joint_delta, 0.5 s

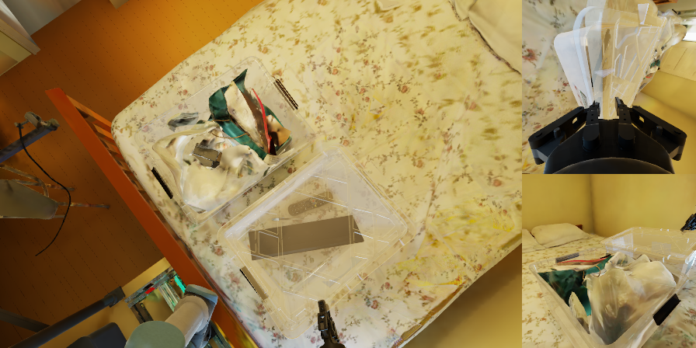R joints -236 -92 107 -80 -45 -238, 470 -138 312, 42 66 -63, -3 70 71, 28. Camera 474 206 1301, 8 11 -99, 81 -58 0

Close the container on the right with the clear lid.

R499500508482493505522
